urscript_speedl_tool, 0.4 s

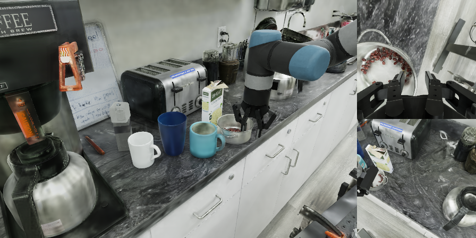R 221 395 606, 0 100 -1, 84 0 -55, 36. Camera 438, -2 49 87, 100 3 0

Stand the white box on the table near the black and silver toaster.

speedl(in_tool([-0.001, -0.060, -0.219, 0.00, 0.01, 0.08]), a=5)
rq_move(38)
